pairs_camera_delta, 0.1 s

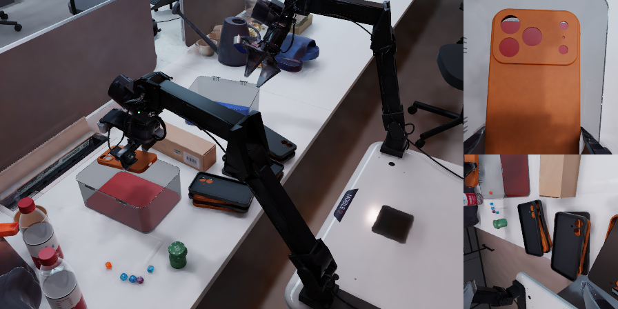R 63 -212 1205, -46 89 4, 38 16 91, 88. L -240 8 1081, -31 62 72, 45 -57 68, 75. Camera 853, 0 -77 -63

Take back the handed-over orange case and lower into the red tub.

R: position x=-2 y=+8 z=-2 rotation rx=+1.3 ry=-0.2 rz=+0.3 grip=+1 | L: position x=-2 y=+8 z=+5 rotation rx=-0.4 ry=+0.2 rz=-0.3 grip=-13
